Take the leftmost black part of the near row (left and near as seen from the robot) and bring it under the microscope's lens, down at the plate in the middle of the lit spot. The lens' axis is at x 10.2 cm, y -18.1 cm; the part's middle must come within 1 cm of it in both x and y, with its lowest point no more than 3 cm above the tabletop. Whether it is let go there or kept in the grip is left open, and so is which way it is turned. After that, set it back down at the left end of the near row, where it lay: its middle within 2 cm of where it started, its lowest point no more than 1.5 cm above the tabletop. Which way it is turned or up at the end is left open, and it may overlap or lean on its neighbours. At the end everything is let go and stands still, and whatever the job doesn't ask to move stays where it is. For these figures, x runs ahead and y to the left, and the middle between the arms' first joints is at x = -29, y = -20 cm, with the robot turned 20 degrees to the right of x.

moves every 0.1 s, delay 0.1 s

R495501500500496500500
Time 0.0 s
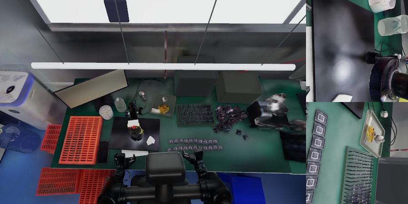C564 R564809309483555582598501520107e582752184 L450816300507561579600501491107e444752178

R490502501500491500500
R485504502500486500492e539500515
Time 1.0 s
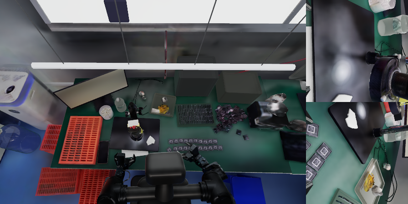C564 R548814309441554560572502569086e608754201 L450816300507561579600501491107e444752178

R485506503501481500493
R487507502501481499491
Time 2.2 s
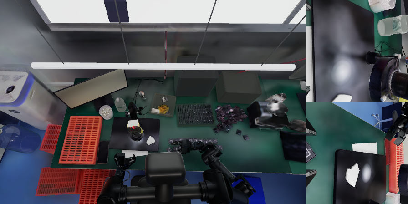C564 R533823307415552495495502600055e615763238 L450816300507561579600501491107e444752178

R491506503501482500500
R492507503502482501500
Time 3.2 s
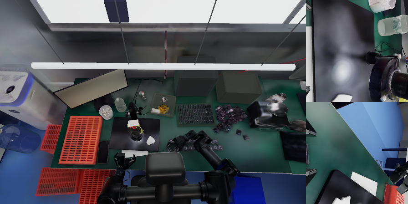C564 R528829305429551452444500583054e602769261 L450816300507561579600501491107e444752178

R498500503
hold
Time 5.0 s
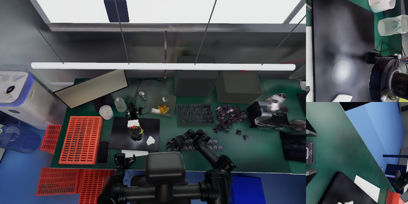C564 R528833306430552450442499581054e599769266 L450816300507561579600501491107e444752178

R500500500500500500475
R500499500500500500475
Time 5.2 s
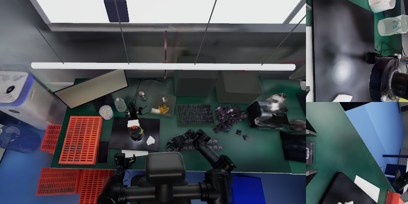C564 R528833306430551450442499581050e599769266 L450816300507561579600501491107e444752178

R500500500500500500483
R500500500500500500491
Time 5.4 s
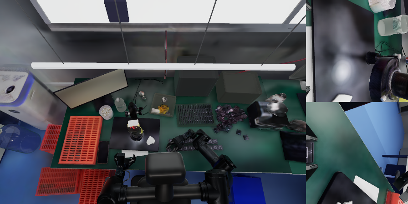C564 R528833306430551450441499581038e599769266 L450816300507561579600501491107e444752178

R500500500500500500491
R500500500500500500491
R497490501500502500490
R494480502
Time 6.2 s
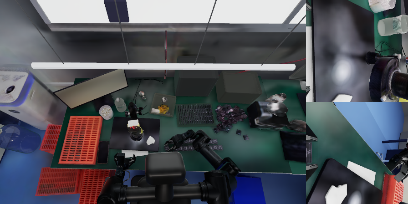C564 R521825309421552467461500592030e605768258 L450816300507561579600501491107e444752178

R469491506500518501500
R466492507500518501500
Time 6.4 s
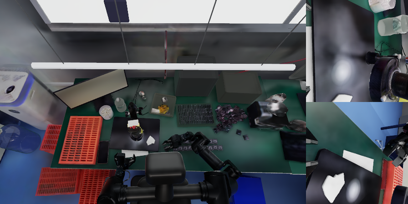C564 R517824311418553476471500596028e605769255 L450816300507561579600501491107e444752178

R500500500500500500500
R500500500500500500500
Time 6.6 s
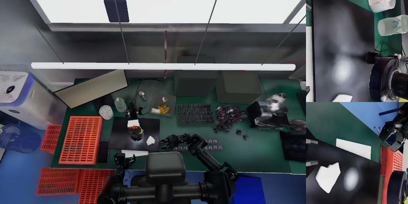C564 R512823312416552482479499598027e604770253 L450816300507561579600501491107e444752178

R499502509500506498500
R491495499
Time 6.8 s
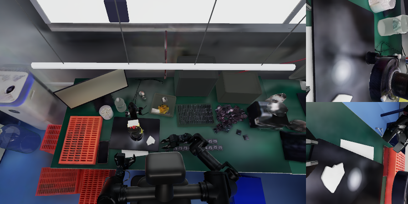C564 R513824313417554484481500598027e604770253 L450816300507561579600501491107e444752178

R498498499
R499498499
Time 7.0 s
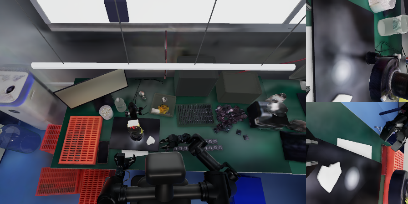C564 R512824313417553485482500598027e604770253 L450816300507561579600501491107e444752178

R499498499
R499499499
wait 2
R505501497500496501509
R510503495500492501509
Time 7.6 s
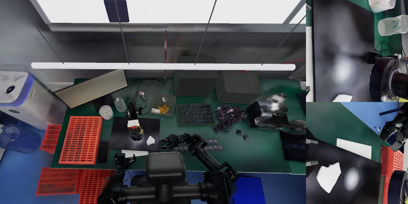C564 R512823313417553483480500598029e604770253 L450816300507561579600501491107e444752178

R515507496500490500522
R515507496500490500518
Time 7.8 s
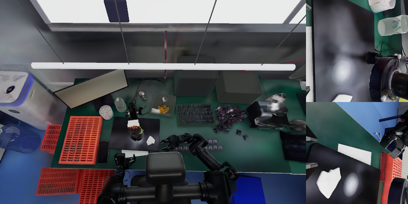C564 R515824310418552476471500596041e604770255 L450816300507561579600501491107e444752178

R513507497500492500511
R510505499500494500500
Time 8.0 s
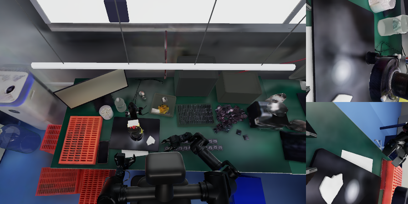C564 R517825309419551472467500594050e604769256 L450816300507561579600501491107e444752178

R508505499500495500500
R507504499500496500500
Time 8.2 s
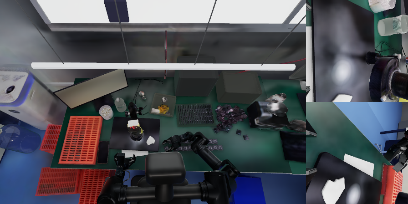C564 R519826309420551468463500593052e604769258 L450816300507561579600501491107e444752178

R506504499500496500500
R505503499500496500500
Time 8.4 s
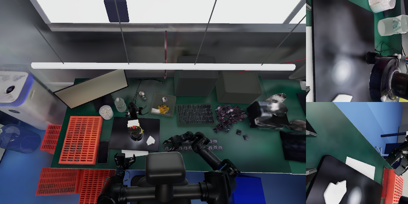C564 R520827308421551465460500592052e604769259 L450816300507561579600501491107e444752178

R504503499500496500500
R504503499500497501500
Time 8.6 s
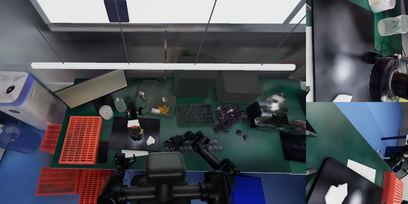C564 R521828308423551463457500590052e603769260 L450816300507561579600501491107e444752178

R502502501
hold
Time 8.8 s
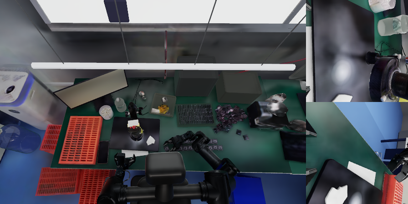C564 R522829307423551462455500589052e603769260 L450816300507561579600501491107e444752178

hold
hold
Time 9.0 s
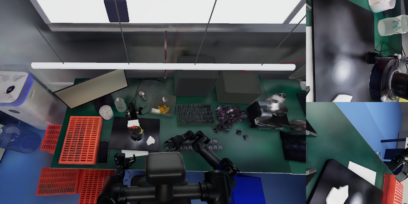C564 R522829308423551462455500589052e603769260 L450816300507561579600501491107e444752178

hold
R501502501
R502504501500500499500
R501504501
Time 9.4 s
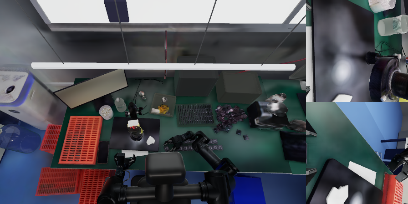C564 R522829308423551462455500589052e602769261 L450816300507561579600501491107e444752178

R502504501
R503506502500501499500
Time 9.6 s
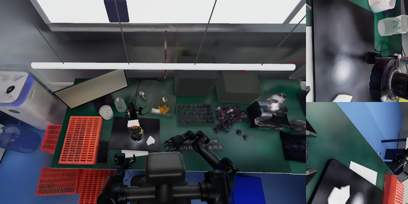C564 R522830308423551462455500589052e602769261 L450816300507561579600501491107e444752178

R502505502
R500504501
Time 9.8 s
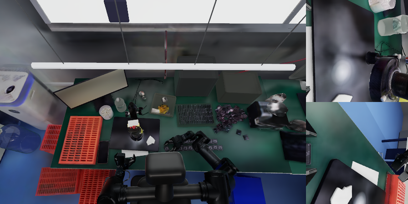C564 R523831308423551462456501590052e602769261 L450816300507561579600501491107e444752178

R500505501
R501506501
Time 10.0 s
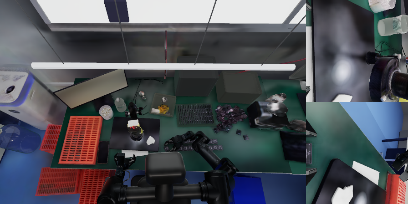C564 R523832308423552462456500590052e602769261 L450816300507561579600501491107e444752178

R500505501
R500504501
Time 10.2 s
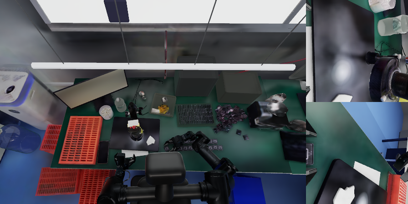C564 R523833308423552462456501590052e601769261 L450816300507561579600501491107e444752178

R500503501
R500503501
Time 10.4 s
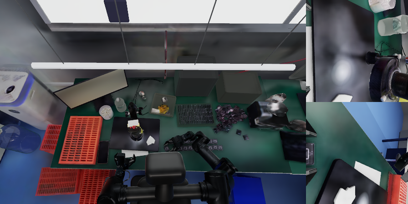C564 R523833308423551462456500590052e601769262 L450816300507561579600501491107e444752178

R500504501
R500505500
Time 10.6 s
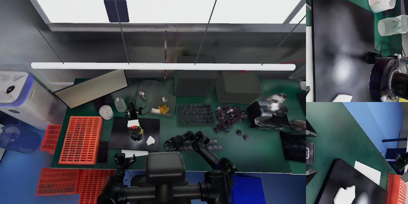C564 R523833309423551462456500590052e600770262 L450816300507561579600501491107e444752178

R500500500500500500500
R500500500
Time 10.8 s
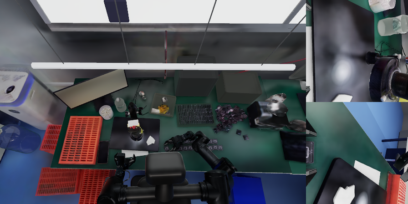C564 R523833309423551462456499590053e600770262 L450816300507561579600501491107e444752178

hold
hold
R501500500500500500476
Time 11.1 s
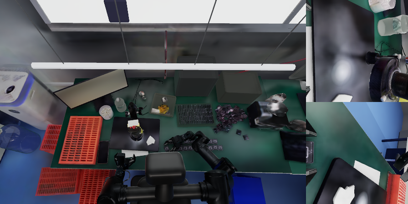C564 R523833309423551462456500590053e600770262 L450816300507561579600501491107e444752178

R501499500500500500476
R501500500500500500484
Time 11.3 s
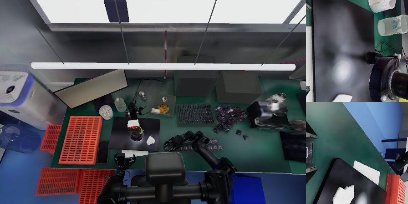C564 R523833309423551462455500589041e600770262 L450816300507561579600501491107e444752178

R501501500500500500491
R501501500500500499491
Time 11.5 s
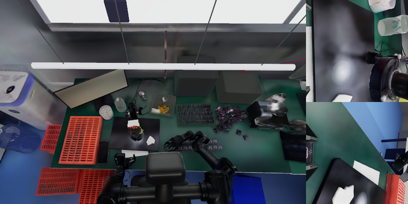C564 R523833309423551462455499589038e600770262 L450816300507561579600501491107e444752178

R501501500500500499491
hold
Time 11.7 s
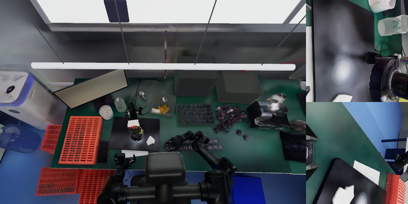C564 R523833309423551462455500589038e600770262 L450816300507561579600501491107e444752178

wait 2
R498490501500502500490
R495480502500503500490
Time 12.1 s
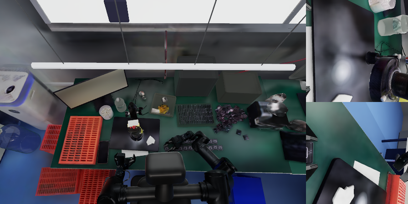C564 R523833309423551462456500590038e601769262 L450816300507561579600501491107e444752178

R487477505501510501490
R481480506501517501490
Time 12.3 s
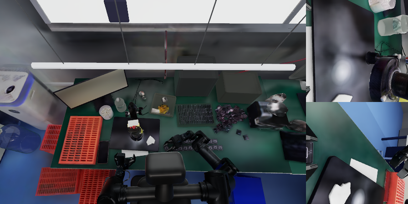C564 R521829310421552466460500592038e603769260 L450816300507561579600501491107e444752178

R474485504499518500490
R470488505499518500490
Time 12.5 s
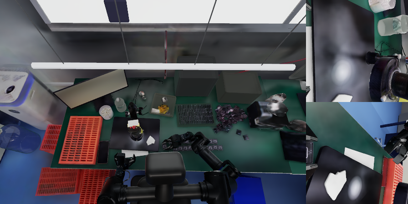C564 R517825312418552477473500596038e604769256 L450816300507561579600501491107e444752178

R465489507500517502490
R463492507500516502490
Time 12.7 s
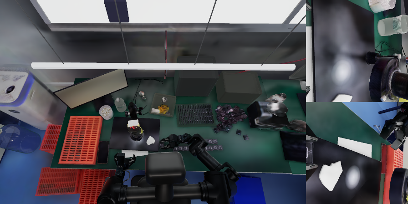C564 R509823315415552491489500599038e602771251 L450816300507561579600501491107e444752178

R472494504500511501490
R471495504500510501490
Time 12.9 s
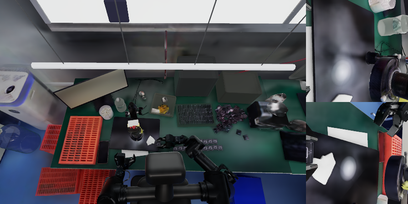C564 R505823316415552498497500600038e600772250 L450816300507561579600501491107e444752178

R467498509500513501490
R466496505499511502490
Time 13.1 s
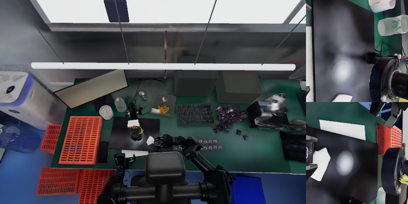C564 R500823318415553505506499600038e596774248 L450816300507561579600501491107e444752178

R467498506499511502490
R465501509500513501490
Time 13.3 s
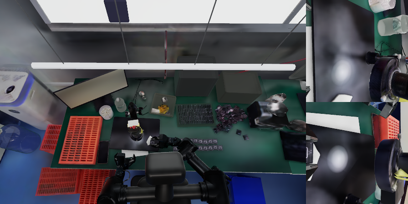C564 R493823320416552513514499599038e591776247 L450816300507561579600501491107e444752178

R466501507500512501490
R466502506499511501490
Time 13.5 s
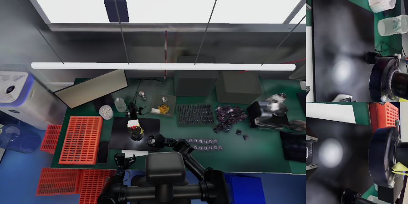C564 R487823322417552521524499597038e585778246 L450816300507561579600501491107e444752178

R469504508499511501490
R472503506499510502490e480502505
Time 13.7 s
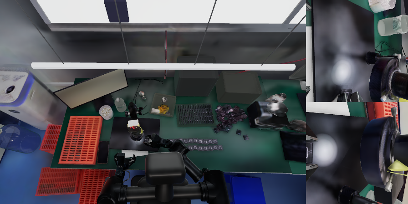C564 R479824325420552530534499594038e578779245 L450816300507561579600501491107e444752178

R480502504499507501490e491501508
R485503505
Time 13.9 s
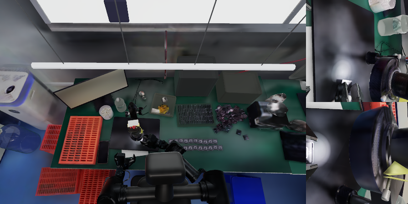C564 R476826325422552534539500592038e575780246 L450816300507561579600501491107e444752178

R486501505500501501490
R487501505
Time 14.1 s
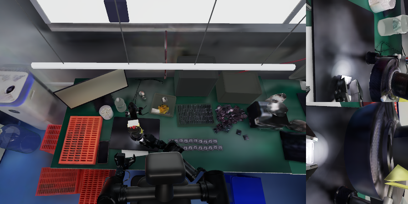C564 R474826326422552534540500592038e574780247 L450816300507561579600501491107e444752178

R489501504e501498516
R491500504e505498518
